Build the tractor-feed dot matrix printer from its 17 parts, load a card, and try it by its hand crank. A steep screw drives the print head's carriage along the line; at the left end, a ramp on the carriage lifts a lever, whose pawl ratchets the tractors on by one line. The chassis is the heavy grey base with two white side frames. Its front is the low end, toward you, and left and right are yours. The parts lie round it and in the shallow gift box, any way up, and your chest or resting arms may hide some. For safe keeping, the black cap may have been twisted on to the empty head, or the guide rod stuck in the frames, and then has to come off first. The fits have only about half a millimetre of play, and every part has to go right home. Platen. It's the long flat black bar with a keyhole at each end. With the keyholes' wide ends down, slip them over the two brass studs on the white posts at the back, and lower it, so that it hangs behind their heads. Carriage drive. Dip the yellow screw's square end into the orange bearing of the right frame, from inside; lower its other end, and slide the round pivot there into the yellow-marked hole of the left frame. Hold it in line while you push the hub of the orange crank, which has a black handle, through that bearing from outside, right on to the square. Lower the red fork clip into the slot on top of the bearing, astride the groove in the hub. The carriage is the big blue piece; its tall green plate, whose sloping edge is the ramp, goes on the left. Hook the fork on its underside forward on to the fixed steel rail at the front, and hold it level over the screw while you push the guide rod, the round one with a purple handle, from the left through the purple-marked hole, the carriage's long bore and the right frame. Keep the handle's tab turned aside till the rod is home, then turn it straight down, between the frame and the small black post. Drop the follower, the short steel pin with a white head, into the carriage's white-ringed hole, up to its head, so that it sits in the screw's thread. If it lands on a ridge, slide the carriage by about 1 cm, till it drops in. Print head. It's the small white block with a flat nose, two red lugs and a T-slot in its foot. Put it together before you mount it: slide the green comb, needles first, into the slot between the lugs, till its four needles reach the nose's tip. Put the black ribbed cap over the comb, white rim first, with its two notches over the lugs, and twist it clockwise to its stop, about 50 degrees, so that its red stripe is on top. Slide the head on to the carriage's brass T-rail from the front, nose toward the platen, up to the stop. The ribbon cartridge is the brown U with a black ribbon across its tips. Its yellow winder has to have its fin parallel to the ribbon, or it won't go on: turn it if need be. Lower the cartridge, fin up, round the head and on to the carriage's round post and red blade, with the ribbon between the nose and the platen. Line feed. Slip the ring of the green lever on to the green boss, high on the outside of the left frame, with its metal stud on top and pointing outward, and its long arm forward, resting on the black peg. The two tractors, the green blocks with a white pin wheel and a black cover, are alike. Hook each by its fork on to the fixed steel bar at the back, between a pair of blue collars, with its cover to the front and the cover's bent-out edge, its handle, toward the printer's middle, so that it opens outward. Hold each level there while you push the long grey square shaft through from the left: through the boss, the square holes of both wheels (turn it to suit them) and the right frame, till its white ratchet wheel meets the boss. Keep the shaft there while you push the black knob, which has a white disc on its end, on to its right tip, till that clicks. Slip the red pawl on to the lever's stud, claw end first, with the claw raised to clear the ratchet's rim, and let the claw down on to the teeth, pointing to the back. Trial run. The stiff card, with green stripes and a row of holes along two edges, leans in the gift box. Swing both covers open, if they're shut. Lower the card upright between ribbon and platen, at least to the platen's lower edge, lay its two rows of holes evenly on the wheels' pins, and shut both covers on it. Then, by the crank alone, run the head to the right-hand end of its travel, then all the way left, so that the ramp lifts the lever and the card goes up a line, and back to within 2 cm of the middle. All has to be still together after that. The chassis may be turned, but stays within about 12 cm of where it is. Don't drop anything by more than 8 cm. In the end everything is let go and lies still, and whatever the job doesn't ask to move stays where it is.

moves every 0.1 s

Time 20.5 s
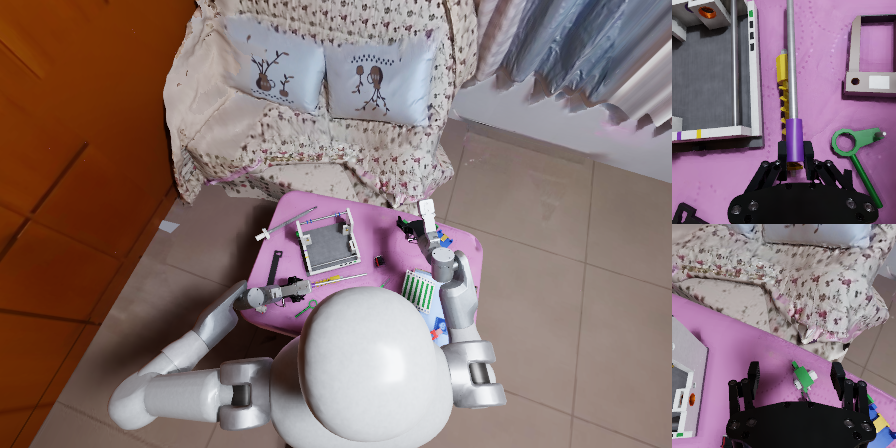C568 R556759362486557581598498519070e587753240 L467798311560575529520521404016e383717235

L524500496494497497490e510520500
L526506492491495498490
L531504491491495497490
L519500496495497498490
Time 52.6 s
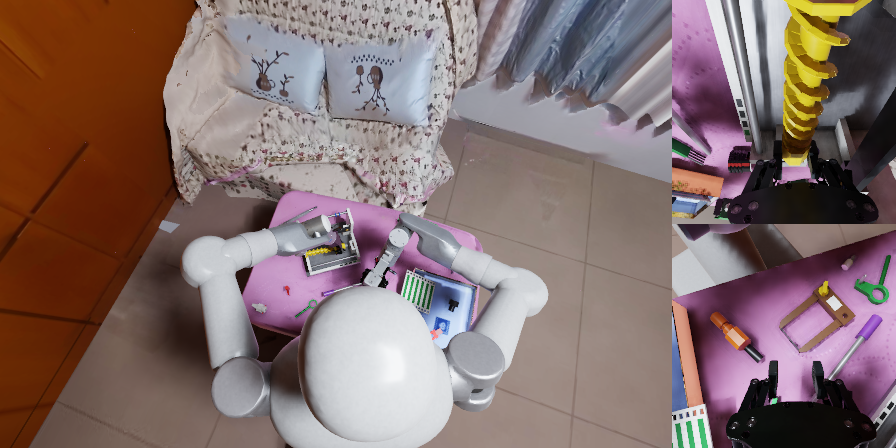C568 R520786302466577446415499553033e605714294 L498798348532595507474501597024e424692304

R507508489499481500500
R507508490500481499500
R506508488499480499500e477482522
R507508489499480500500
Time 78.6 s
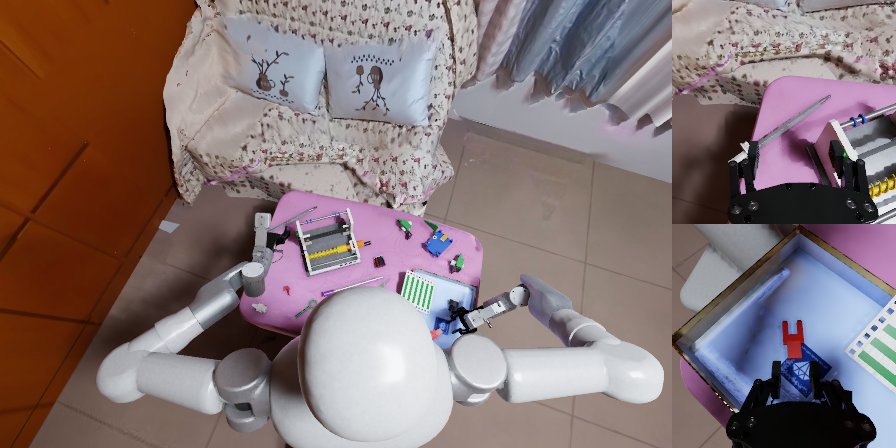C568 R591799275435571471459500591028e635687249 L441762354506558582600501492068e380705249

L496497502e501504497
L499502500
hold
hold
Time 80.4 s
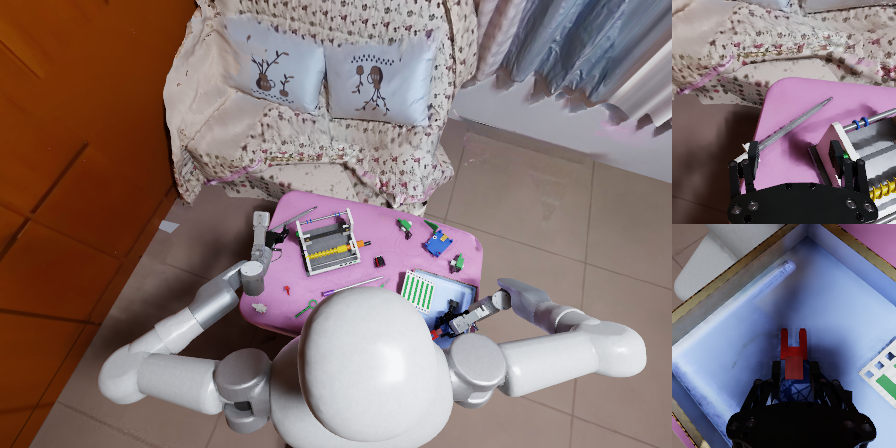C568 R584811272439572468454500589028e633692259 L440762355505558581600501493068e380706249

R498507498
R500505498
R501503500
R502501501
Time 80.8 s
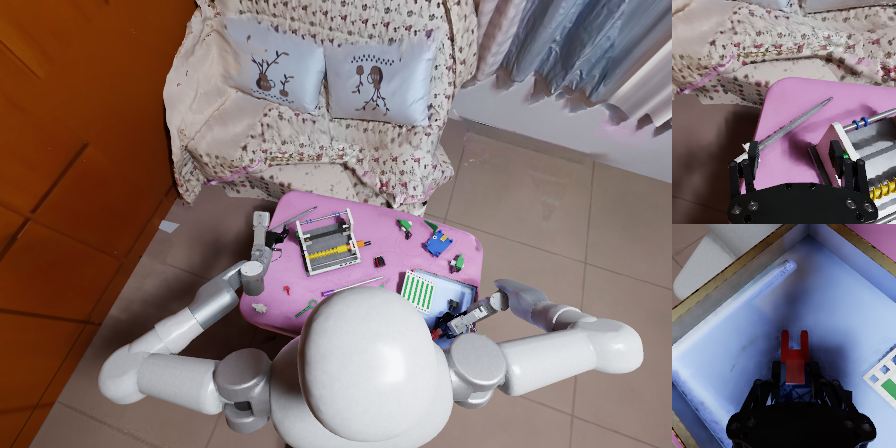C568 R583812272439572468453500589028e633693260 L440762355505558581600501493068e380706249

R501501501500500499473
R501501501500500499473
R501500500500500500484
R501500500500500500484
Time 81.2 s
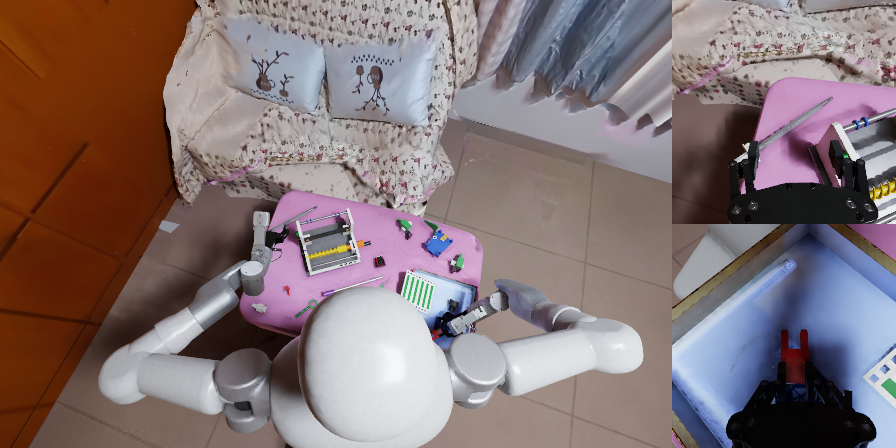C568 R583812272439572468453500589017e633693260 L440762355505558581600501493068e380706249

R501500501500500500484
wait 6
R500491500
R500482500
R495477508503498501490
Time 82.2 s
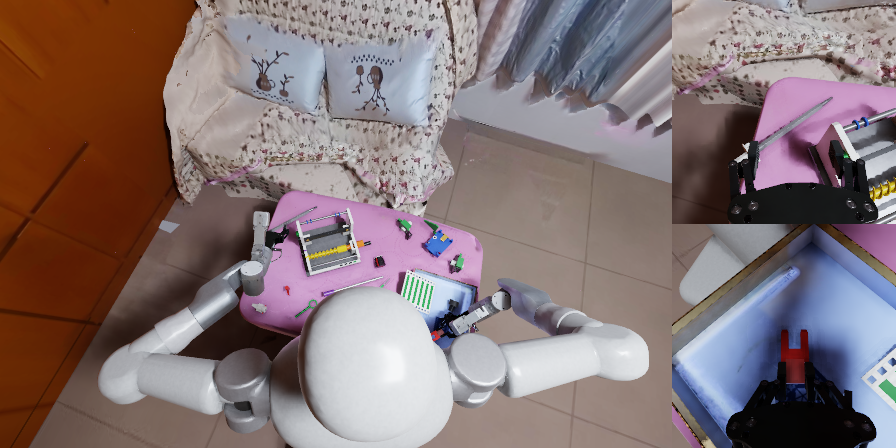C568 R584809271439572467453501588017e634691257 L440762355505558581600501493068e380706249

R491475513506495502490
R484480521510491504490
R480486525512489506490
R476488526513487507490
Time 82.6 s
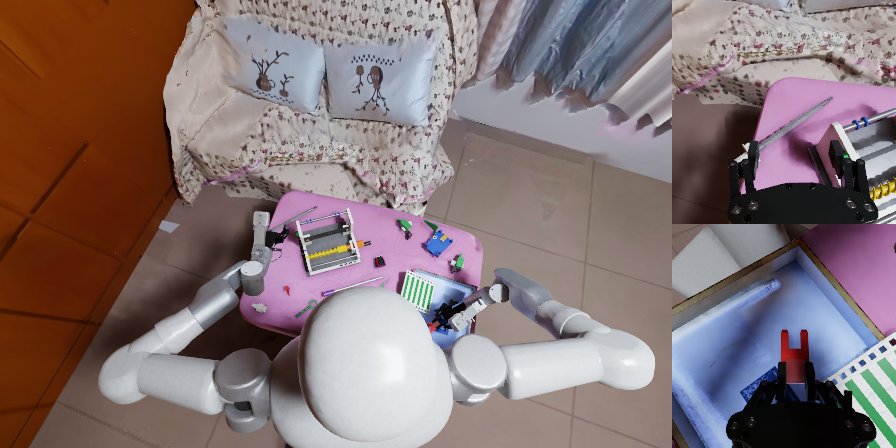C568 R578801279440573468441486580017e634689255 L440762355505558581600501493068e380706249

R476489526513486506490
R476488526513487506490
R476488526513487506490
R476487525513486506490
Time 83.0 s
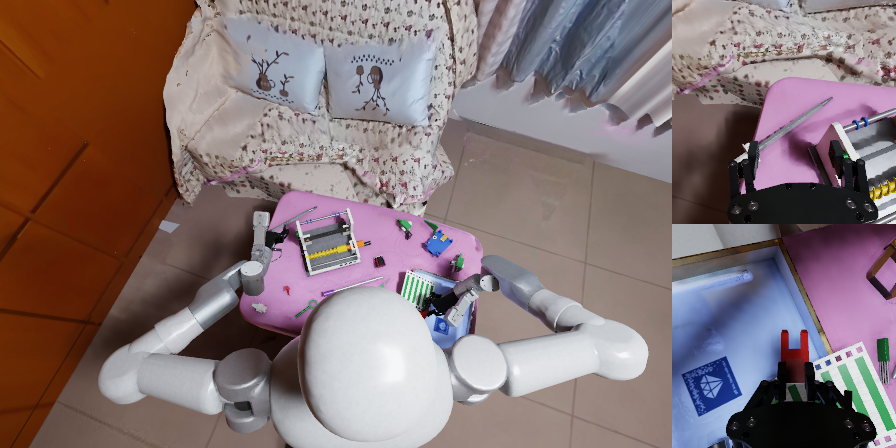C568 R569796289440574470429468563017e633690260 L440762355505558581600501493068e380706249

R475487525513486506490
R475487524514487506490
R475487523514487506490e496506510
R475487523513487506490
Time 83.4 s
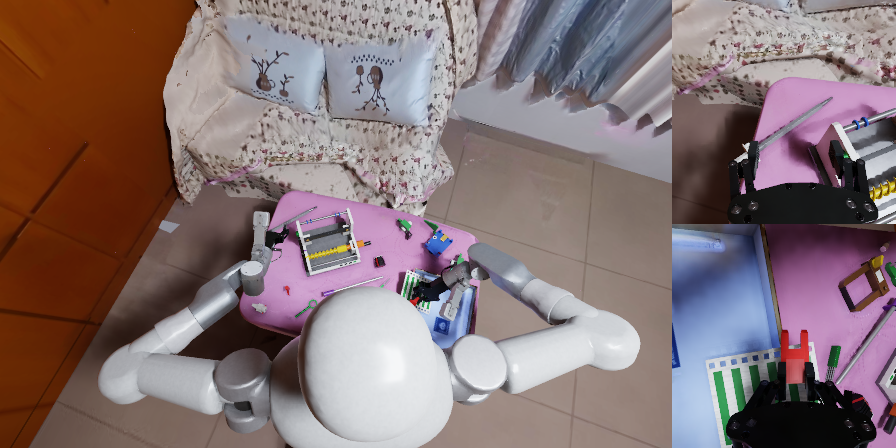C568 R560792299440575473422452540017e631691265 L440762355505558581600501493068e380706249

R475489521512487506490
R476491520513486506490
R476491521513486506490
R477492521513487505490
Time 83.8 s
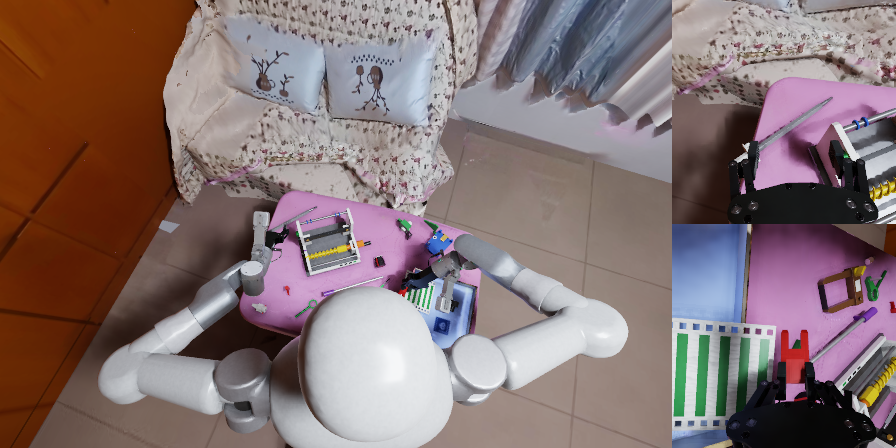C568 R551788307440576475420441514017e629694271 L440762355505558581600501493068e380706249

R478493520513487505490
R478495519513487505490
R478497519513488505490
R479497518513488506490
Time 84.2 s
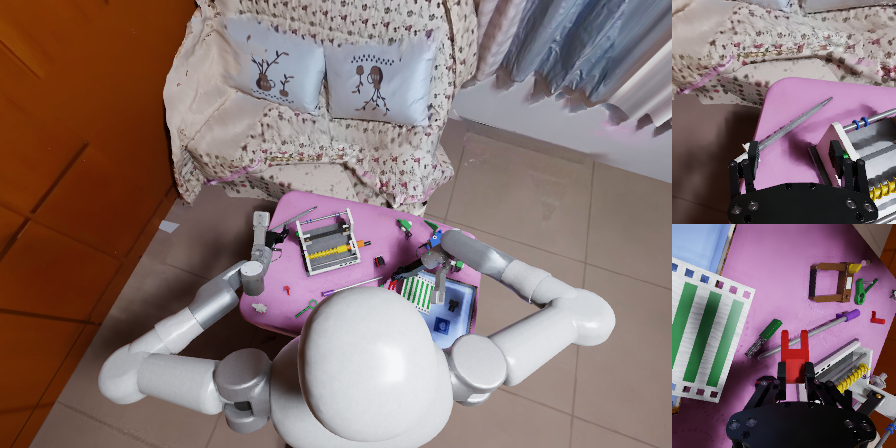C568 R543787315439576478424436487017e626696277 L440762355505558581600501493068e380706249

R480497518513487506490
R481498518513487505490
R481498518513487505490
R482498517513487506490
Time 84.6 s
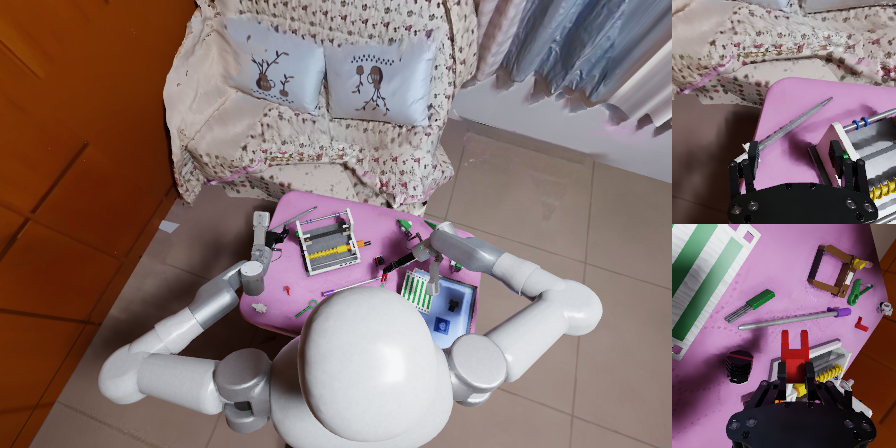C568 R536786322438576481434436460017e622698282 L440762355505558581600501493068e380706249

R482498517513488506490
R483497517513488506490
R484496517513487506490
R485497516512486505490
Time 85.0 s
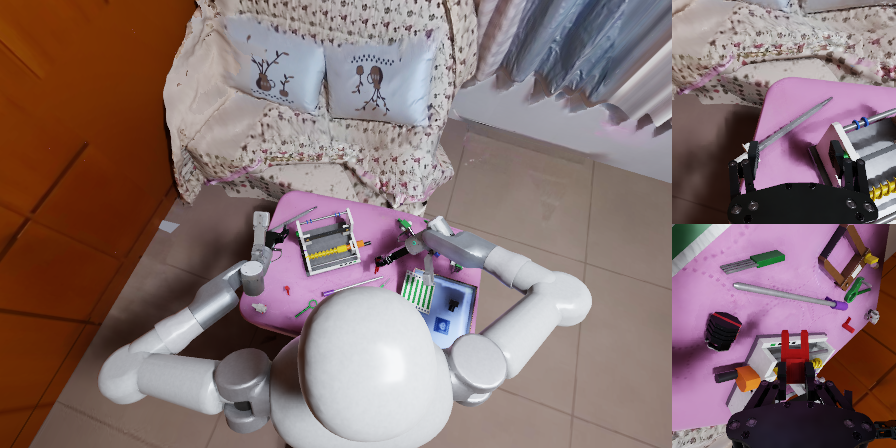C568 R530785329435574483448441438017e618699287 L440762355505558581600501493068e380706249

R485498515512486505490
R485497516513487506490
R486497515513487505490
R487496515512486505490
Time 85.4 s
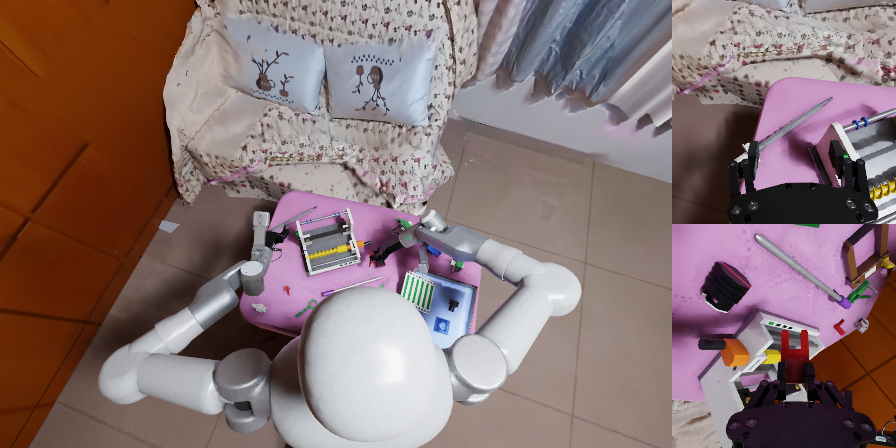C568 R524784335433573484467452419017e614699292 L440762355505558581600501493068e380706249

R486495515512486505490
R487496515512486505490
R487496513512486505490
R487497514513486504490
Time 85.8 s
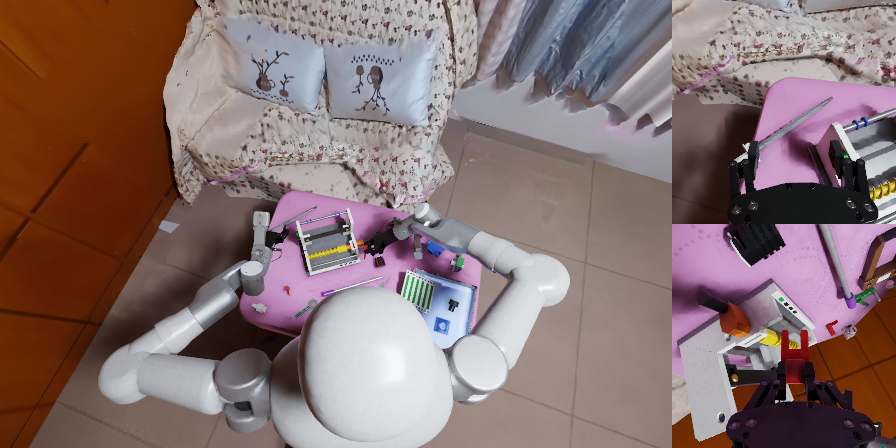C568 R519783341432571483487466407017e609699297 L440762355505558581600501493068e380706249

R487497513513486504490
R487497513512486505490
R488498513512486504490
R488499512513486504490
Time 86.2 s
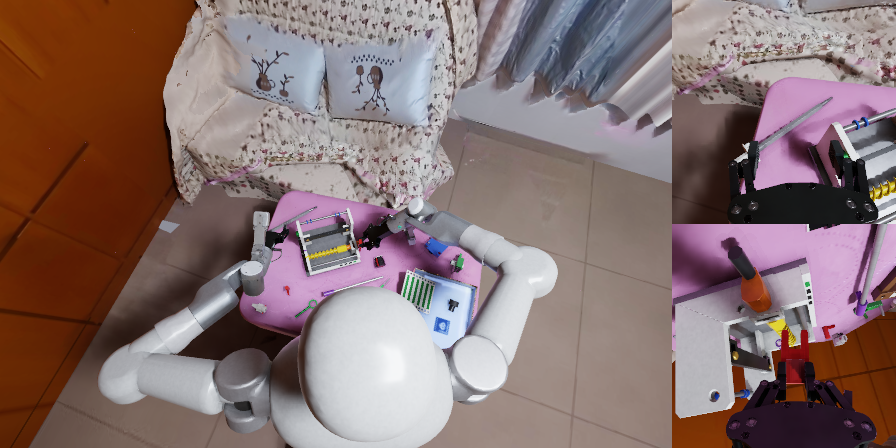C568 R514782346431571483508484402017e603700301 L440762355505558581600501493068e380706249

R487500511512487504490
R493501507507492502490
R495504504505494501490
R496506504505494501490
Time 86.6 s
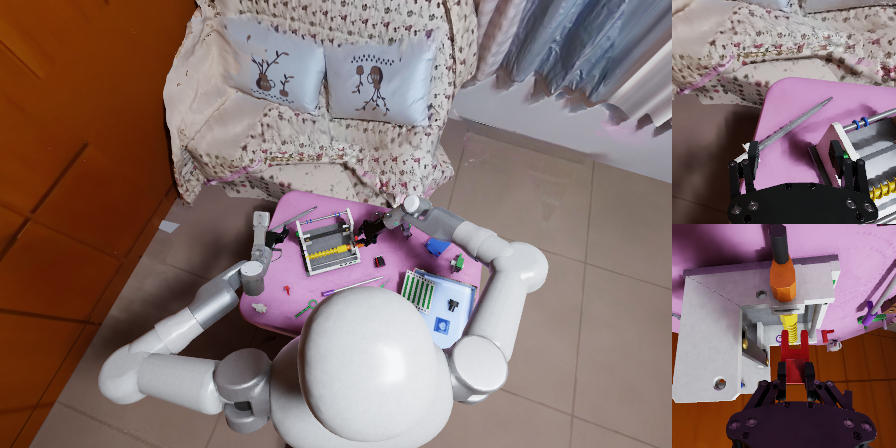C568 R511783350431571483520496402017e599700304 L440762355505558581600501493068e380706249

R495507503504494502490
R497505501503496501490e491496506
R499506500e494494505
R500505501
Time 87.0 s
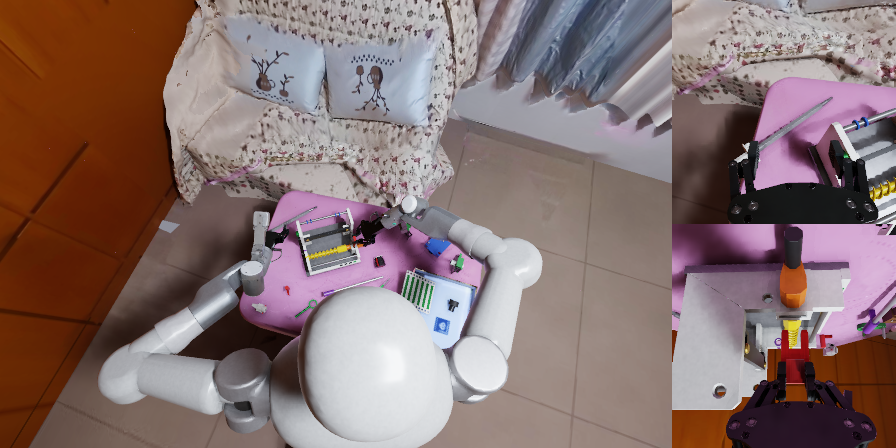C568 R510785351431570482525499403017e596700306 L440762355505558581600501493068e380706249

R499506501501499500490
R499507500
R500505499
R501503499
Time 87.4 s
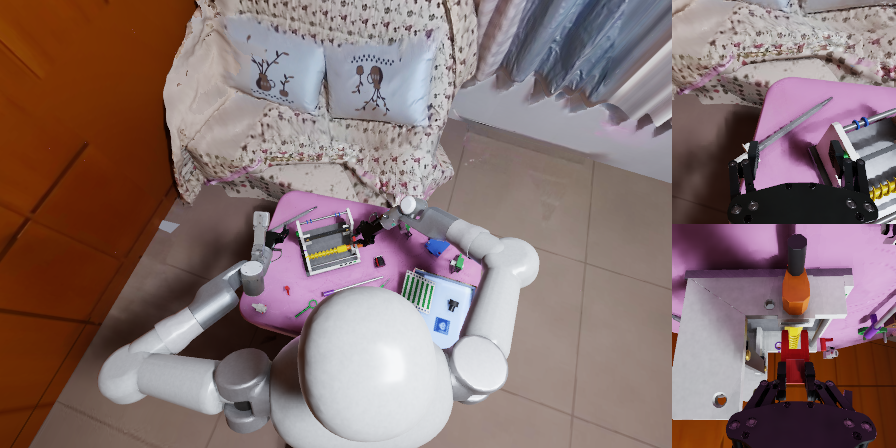C568 R510787351431571482525500403017e595701306 L440762355505558581600501493068e380706249

hold
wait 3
R500501499501499498490
R499502499502499495490
R498503499501500497490
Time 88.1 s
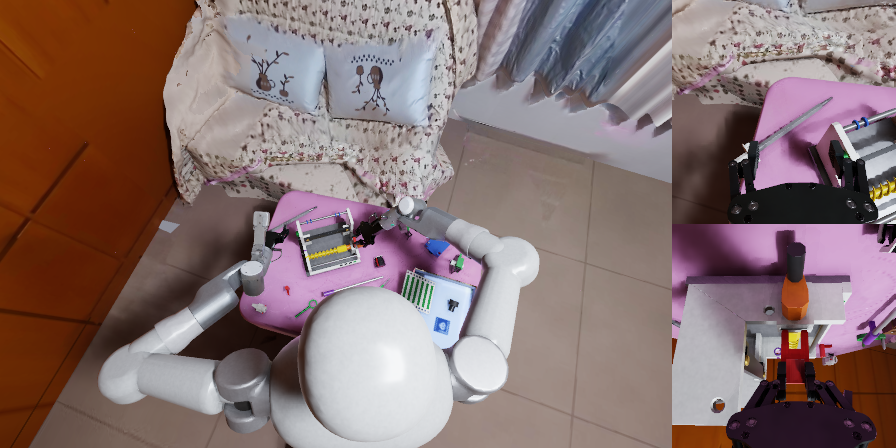C568 R510788351434573482526500403017e595700306 L440762355505558581600501493068e380706249

R498504499
R500505499e496496503
R499505500e494495504
R500505501
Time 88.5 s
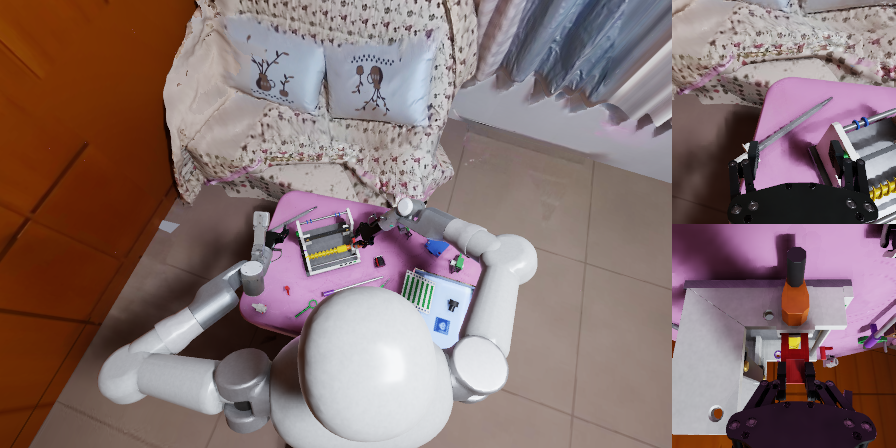C568 R509790351434573483526500403017e593699307 L440762355505558581600501493068e380706249

R500504500
R500505500
R500506500
R500507500
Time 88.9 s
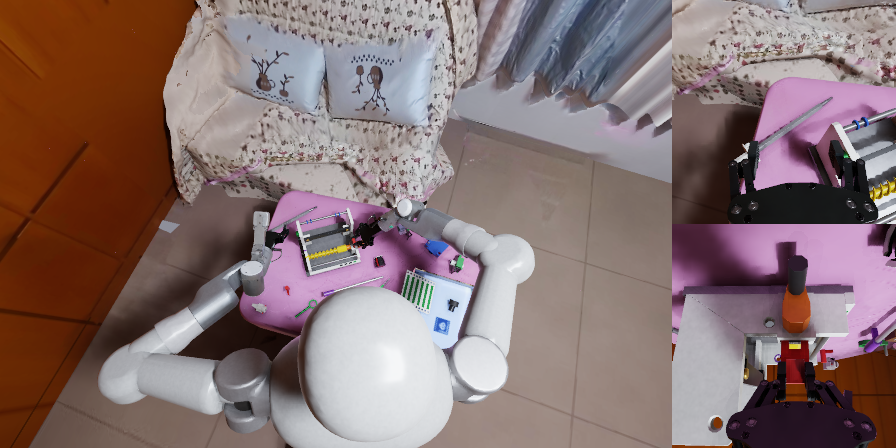C568 R509792351434573483526500403017e592700308 L440762355505558581600501493068e380706249

R500508500
R500508500
R500508500e494499503
R500507500e494499503
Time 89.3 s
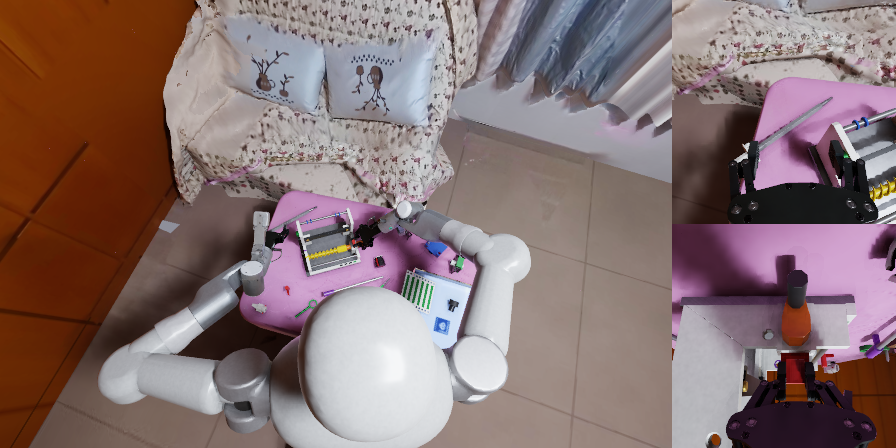C568 R509795351434573483525500403017e590701308 L440762355505558581600501493068e380706249

R500507500
R500504500
hold
hold
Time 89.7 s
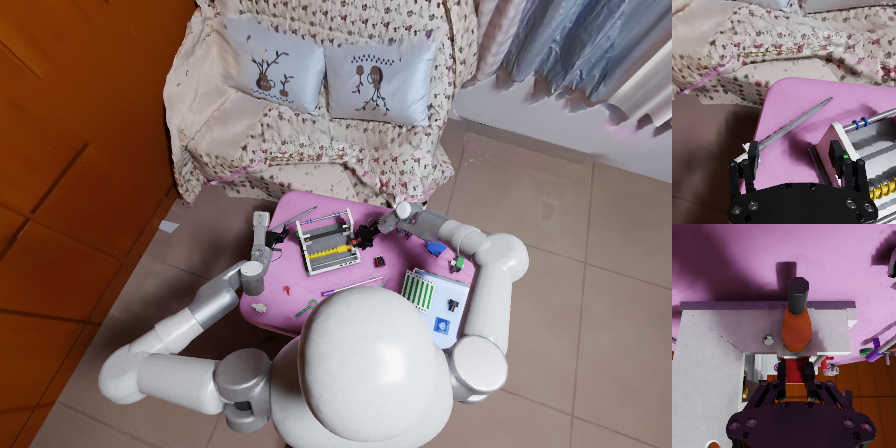C568 R509797351434573483526500403017e589702308 L440762355505558581600501493068e380706249

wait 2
R500501500500500500514
R500501500500500500513
R500500500500500499511
hold
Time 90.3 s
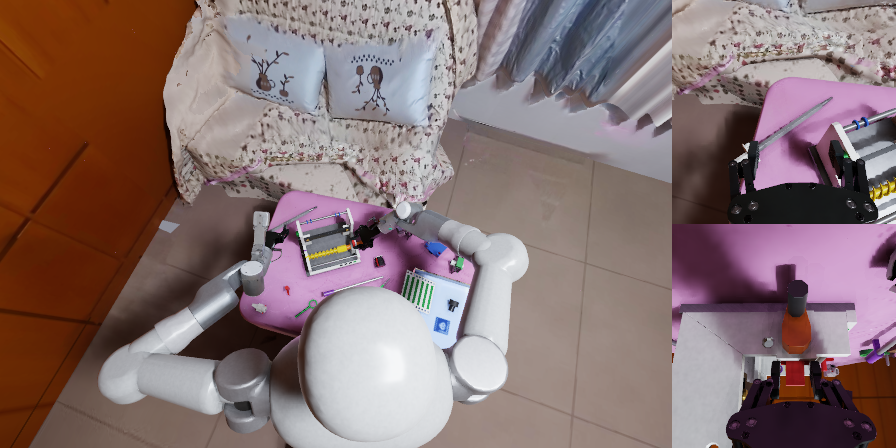C568 R510797351435574483525500403029e589702308 L440762355505558581600501493068e380706249

hold
hold
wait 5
R504495501
R509490502
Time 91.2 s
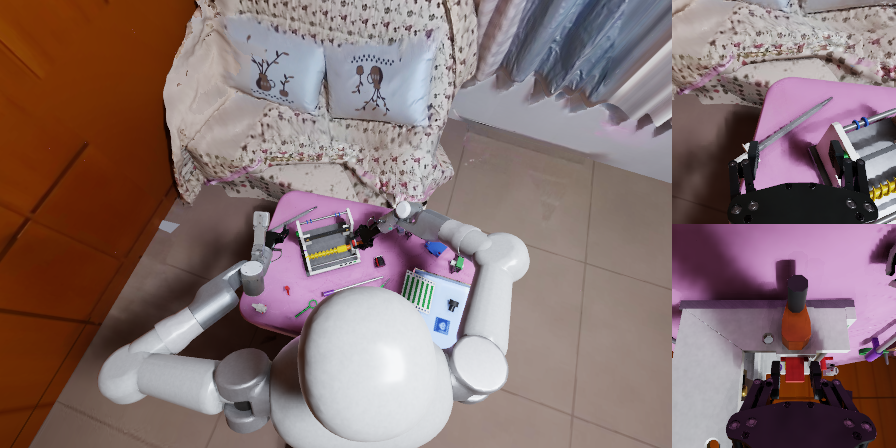C568 R509796351435574482526500403029e589701308 L440762355505558581600501493068e380706249

R521483506500502501500
R529479509500503501500
R534484511500508501485
R535491511500512502485
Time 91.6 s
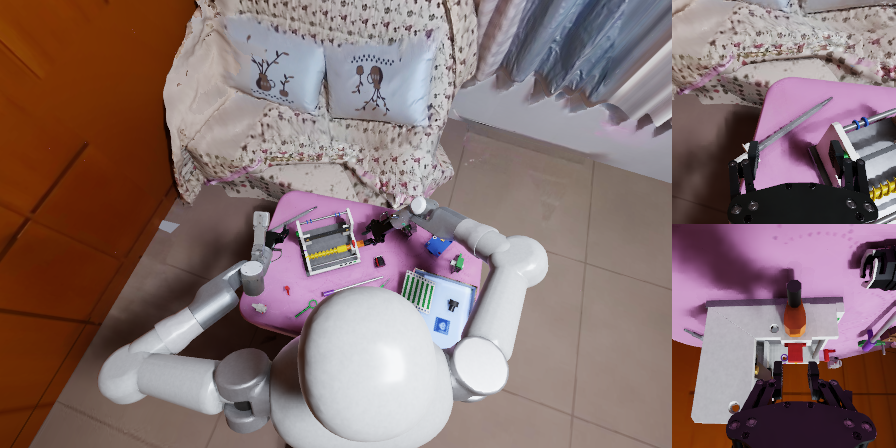C568 R521789354433573488518500402020e599697305 L440762355505558581600501493068e380706249

R530497508499511501489
R531499507499512501500
R533499507499513502500
R534500507499513501500
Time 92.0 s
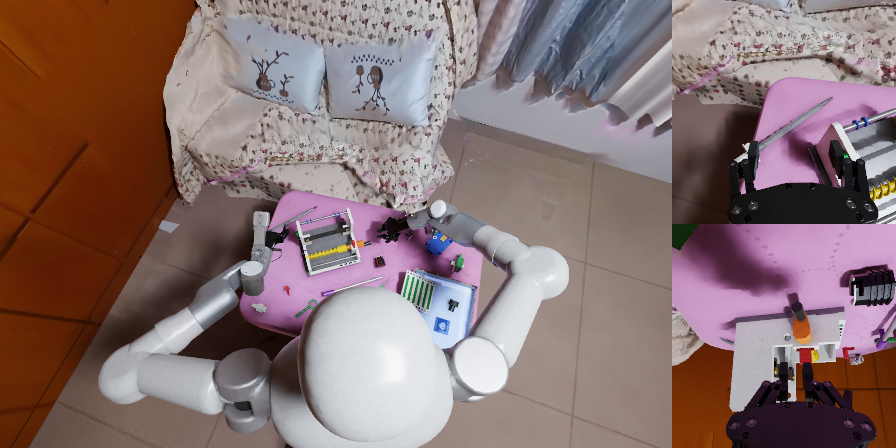C568 R534789357430572499501499400014e608695299 L440762355505558581600501493068e380706249

R533501506499513501500
R534499505500514501500
R533500505500513501500
R533499504499513501500
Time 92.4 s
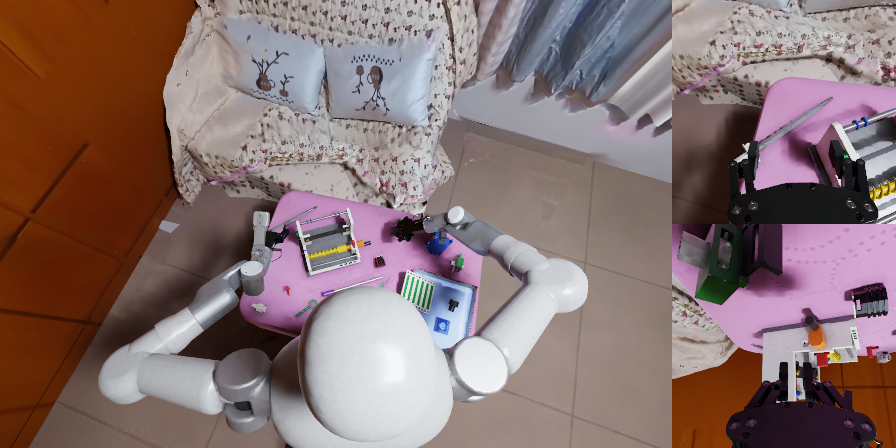C568 R547788359430571512483499402014e616694291 L440762355505558581600501493068e380706249

R535498504499514501500
R533498504500513501500
R533497503500513500500
R536497503500514500500
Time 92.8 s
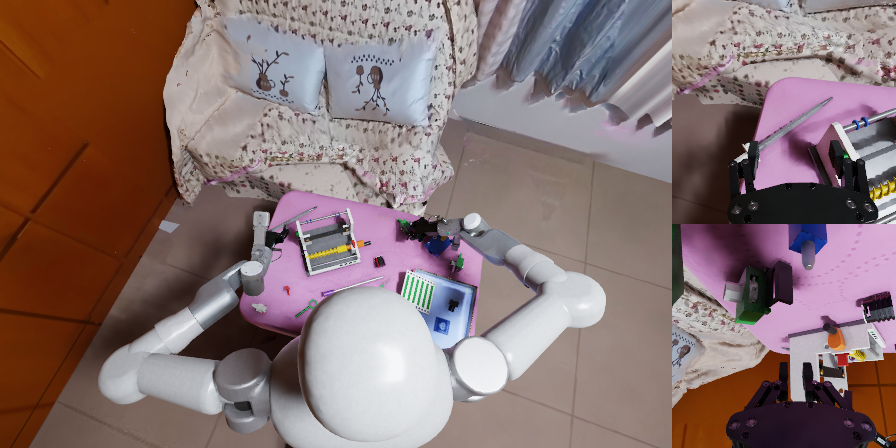C568 R560788360433570525464499407014e622693284 L440762355505558581600501493068e380706249

R534496503500513501500
R533496502500513500500
R535496502500514500500
R533496502500512500500
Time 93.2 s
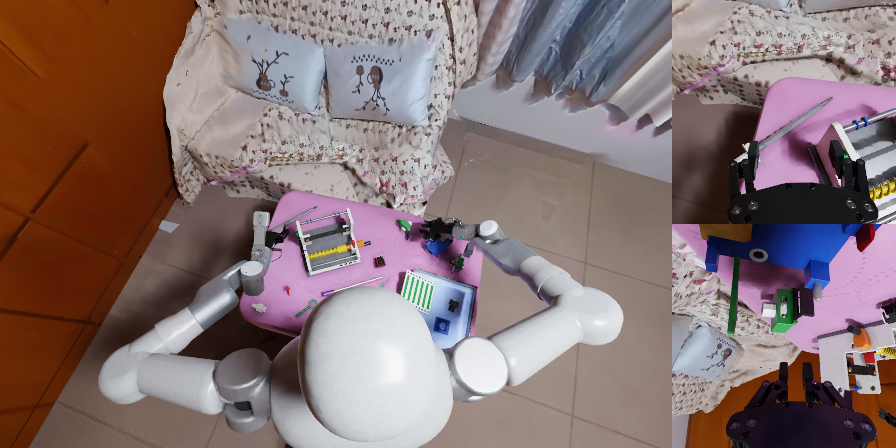C568 R573786361439570537448499415014e627691275 L440762355505558581600501493068e380706249

R531497502500511500500
R528497502500511500500
R525497501500510500500
R519497501500508500500
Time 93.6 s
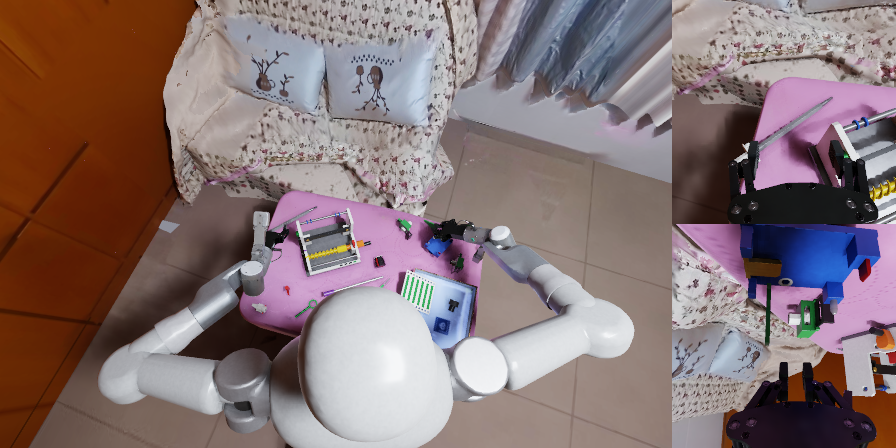C568 R584786361445571545436499423014e630690270 L440762355505558581600501493068e380706249

R513498502500505500500
R511498502500504500500
R511498502500504500500
R511498501501504500500
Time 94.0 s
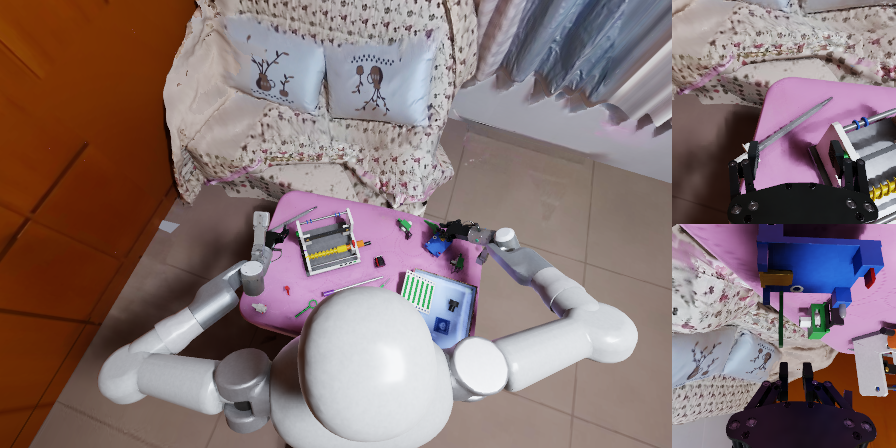C568 R588785362448571547432499427014e631690268 L440762355505558581600501493068e380706249

R509498501501504500500
R508499501500503500500
R508499501500503500500
R508499501500503500500
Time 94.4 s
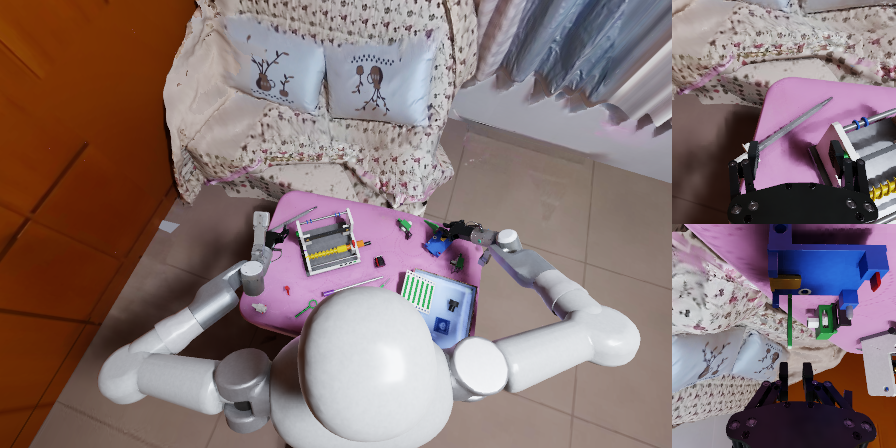C568 R591785362450571550429499430014e631690266 L440762355505558581600501493068e380706249

R506499501
R502499501
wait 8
R498505502
R495511504
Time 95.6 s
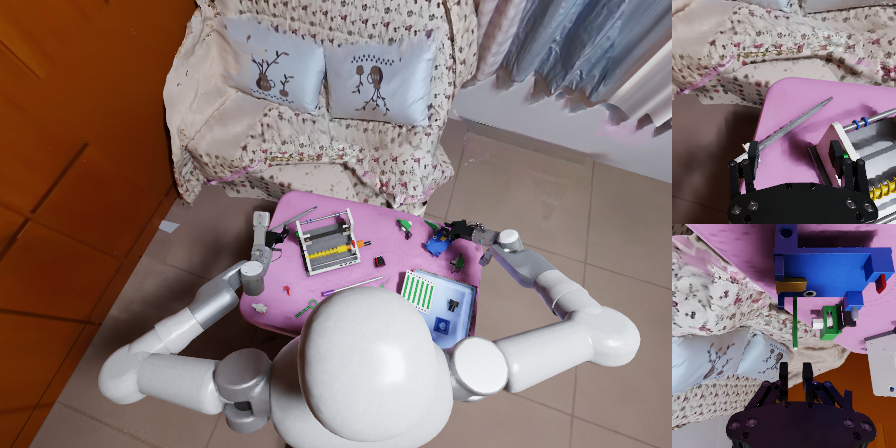C568 R592786363451571551428499431014e631690267 L440762355505558581600501493068e380706249

R492517506
R492520505
R493516504
R494513503
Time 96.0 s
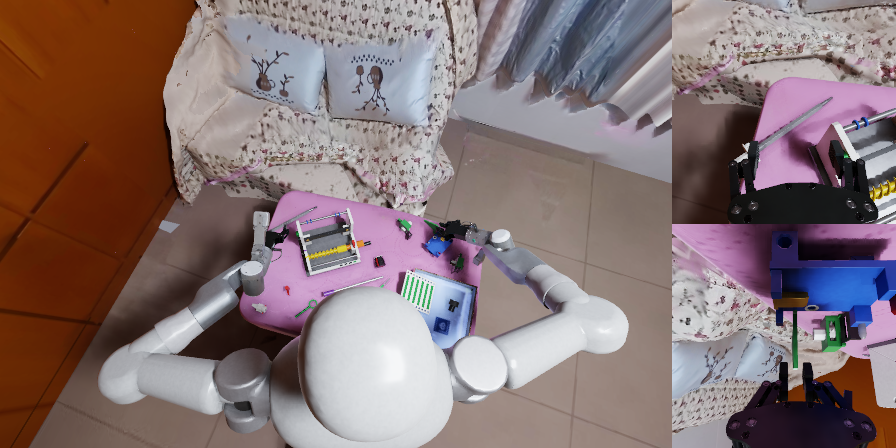C568 R589792365451571550428499431014e629692272 L440762355505558581600501493068e380706249

R495511504
R496511503
R496509502
R497507501
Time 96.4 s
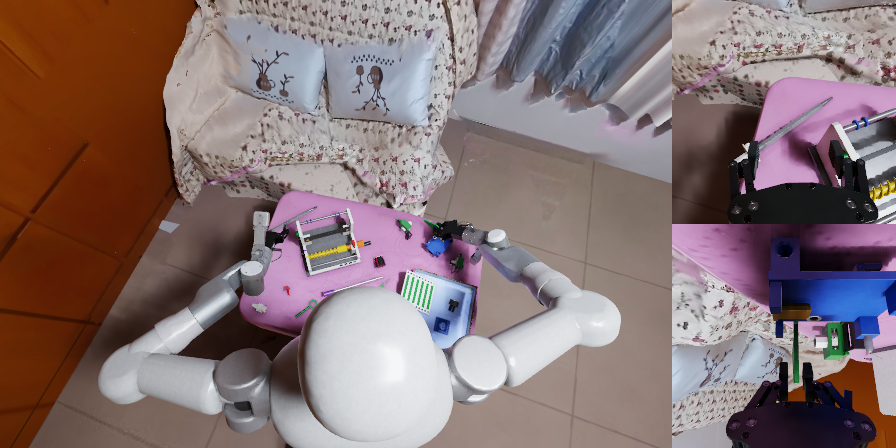C568 R588795366451571550428499431014e627694275 L440762355505558581600501493068e380706249

R497506502
R497507502
R497507502
R498505501
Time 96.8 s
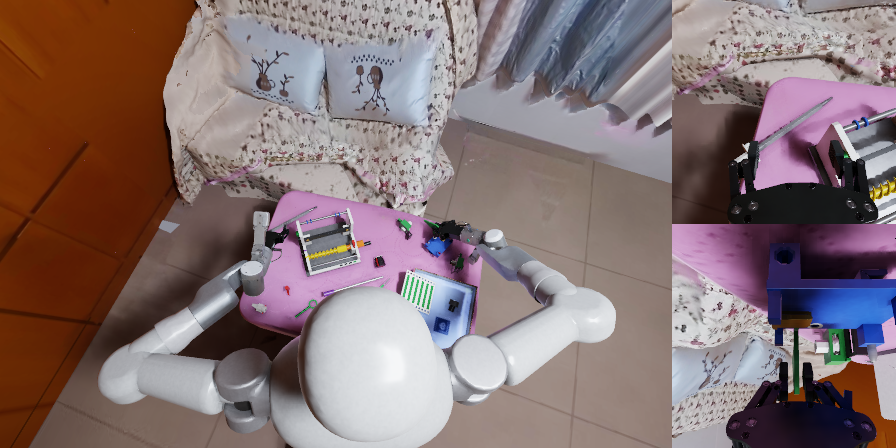C568 R587798367451571550428499431014e626695277 L440762355505558581600501493068e380706249

R499502500
hold
R499501500501500500486
R499501500501500500486
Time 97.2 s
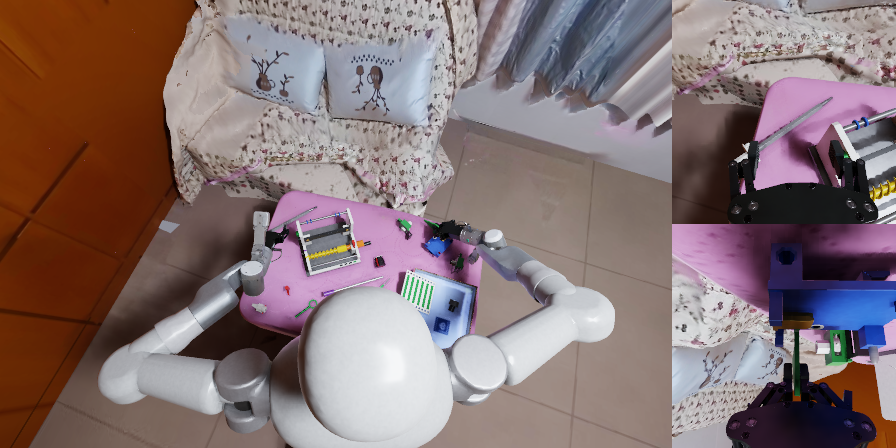C568 R587798368451571551428499431005e626695277 L440762355505558581600501493068e380706249

R499501499500500500494
hold
hold
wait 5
R499492499 L506505495499504501460
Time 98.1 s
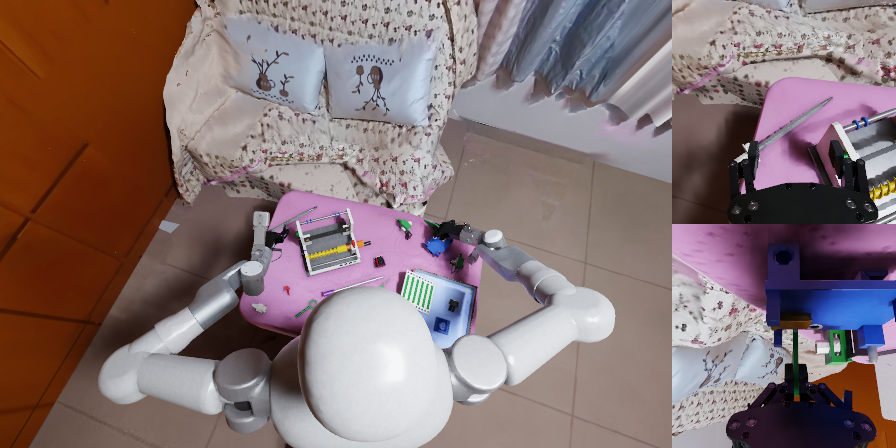C568 R587798367451571551428499431004e626695277 L441762355506558581600501492063e380706248

R499483499 L512510490498508502460
R489473501501496501497 L518517483497512502468
R479469501501493501497 L521520480496514503487
R482477502501495501497 L513515485497509502500
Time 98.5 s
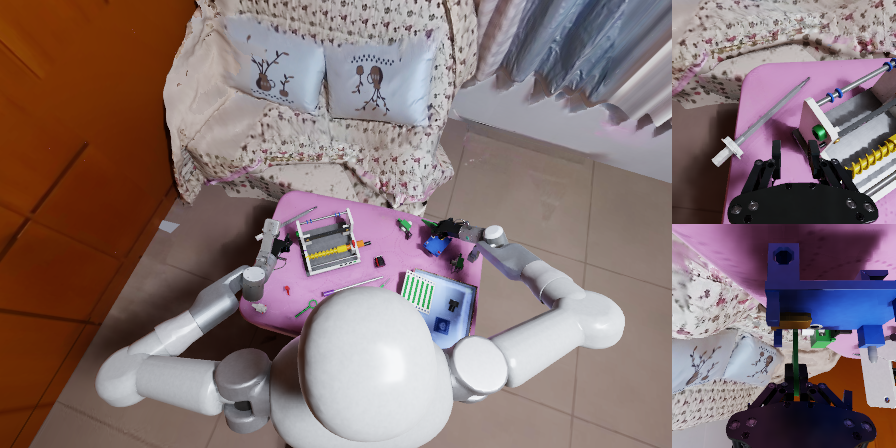C568 R582790366448571547432498427004e628692274 L448768349517561577597504475026e379705247

R479483501501493501497 L512512488497508501500
R471486498500490500497 L514513486497510502500
R463484498501488500497 L515516483497511502500
R475488500501492500497 L508510489498506501500
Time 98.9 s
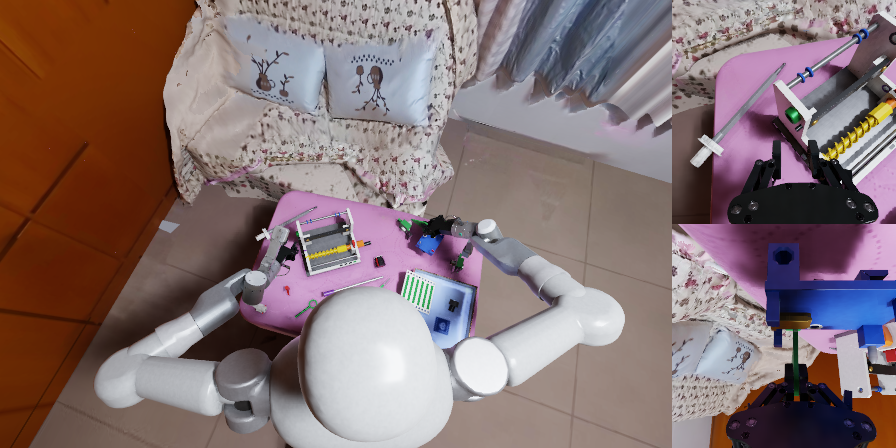C568 R572785365443571540441498419004e627691276 L454773343526564572593505463026e379705247

R476490499500492501497 L507510489498506502500
R470489497500490500497 L512512486498510502500
R463486498501488500497 L514515483497511502500
R474489499501492501497 L507510489497506501500
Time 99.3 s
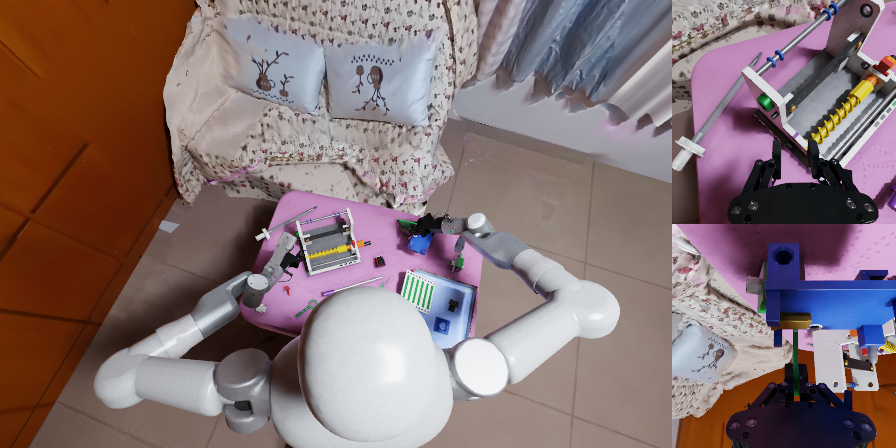C568 R561782363438572532452498412004e625690280 L458777338533567567587506451026e379705246

R475491499501493501497 L507510489498507501500
R469491496500491500497 L511512486498510502500
R460489495500488501497 L512514482497511502500
R474491498501492501497e494503508 L508509489498507501500
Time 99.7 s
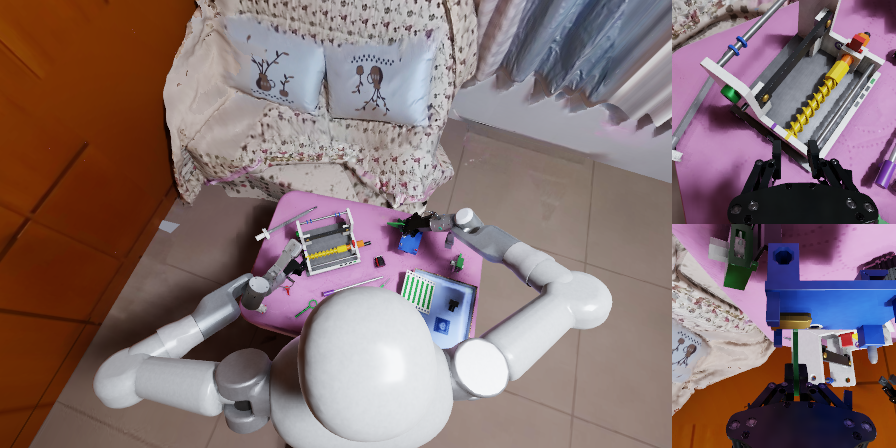C568 R549779362434571524463498407004e622690285 L463781332540569560580506440026e379705246

R476493498501493500497e494504507 L507508489498507501500
R470494494500491500497 L510510485498510501500
R460491492500488501497 L511512482498511502500
R474493496501492501497 L506508489499506501500
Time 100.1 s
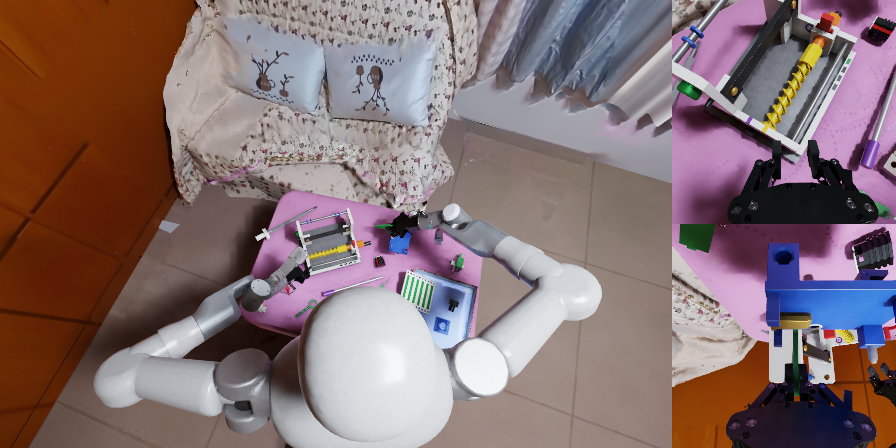C568 R539778359432572516474497404004e619691289 L466785327546571553572506430026e379705246

R476493497501493501497 L507507489498506501500
R470493495501492501497 L509509485498510501500
R461490493501490501497 L511510482498512501500
R475492496500493500497 L506506490499507501500
